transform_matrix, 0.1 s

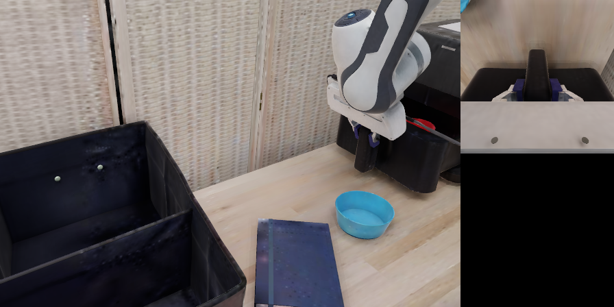R 453 -219 116, -2 -36 -93, 100 -5 0, 33. Camera -88 508 551, 73 -47 -50, -54 -84 2
matrix: 0.042 0.999 -0.018 0.453 0.932 -0.046 -0.360 -0.219 -0.360 -0.002 -0.933 0.116; gripper: 0.033

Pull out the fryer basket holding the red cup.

matrix: 0.041 0.999 -0.021 0.457 0.905 -0.046 -0.423 -0.214 -0.423 -0.002 -0.906 0.112; gripper: 0.000
